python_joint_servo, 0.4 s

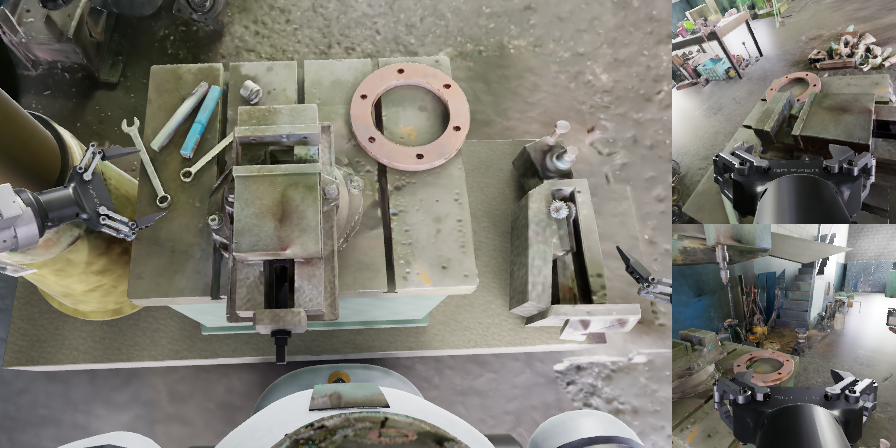R joints -104 67 98 115 31 -26 -73, 304 -455 280, 88 40 -25, 41 -91 0, 102. L joints 127 -18 -90 -116 -41 11 54, 416 281 270, 49 -67 -56, -87 -38 -31, 102. Camera 91 11 966, 33 -1 -94, -4 -100 0
right.servo_j([-1.808, 1.168, 1.717, 2.012, 0.541, -0.457, -1.279])
right.gripper.move(0.102)
left.servo_j([2.218, -0.321, -1.564, -2.020, -0.714, 0.200, 0.936])
left.gripper.move(0.102)

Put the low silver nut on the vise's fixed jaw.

left.servo_j([2.117, 0.100, -1.352, -1.933, -0.564, -0.065, 0.951])
